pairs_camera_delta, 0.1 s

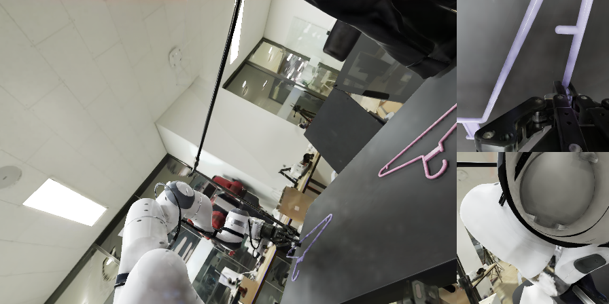R 307 402 993, 87 18 -46, 48 -55 68, 7. Camera 339, -86 -48 18

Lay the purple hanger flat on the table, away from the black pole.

position x=+23 y=+5 z=+4 rotation rx=+0.5 ry=-0.5 rz=-1.1 grip=-7
